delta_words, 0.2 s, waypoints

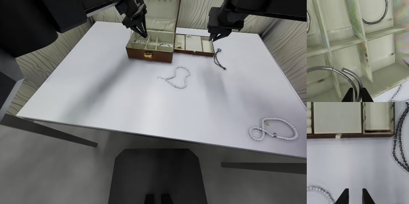R 235 226 425, 8 91 41, 98 0 -19, 13. L -41 257 515, 47 88 -3, 84 -46 -29, 9. Base. Camera 361, 0 86 50, 100 0 0

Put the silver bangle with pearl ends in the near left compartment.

R right 0 close 1 L left 6 down 12 near 1 tipaway 0 close 9
